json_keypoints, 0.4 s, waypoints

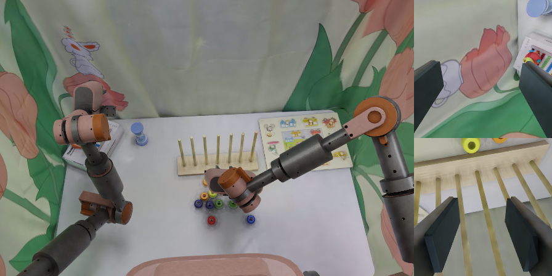R 422 -48 147, 61 15 -78, 2 98 21, 36. L 557 288 339, 71 1 -71, -70 17 -69, 59. Camera -8 -2 1171, 47 0 -88, -4 -100 -2
{"right": {"points": [348.8, -65.9, 240.4, 421.6, -75.3, 141.4, 422.7, -20.3, 152.9]}, "left": {"points": [472.6, 287.0, 424.3, 529.5, 294.5, 311.7, 584.9, 280.8, 366.8]}}

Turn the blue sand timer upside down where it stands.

{"right": {"points": [326.8, -87.4, 228.9, 395.8, -115.0, 130.5, 395.6, -58.2, 130.8]}, "left": {"points": [472.5, 287.1, 424.1, 529.2, 294.7, 311.3, 585.1, 280.9, 366.8]}}
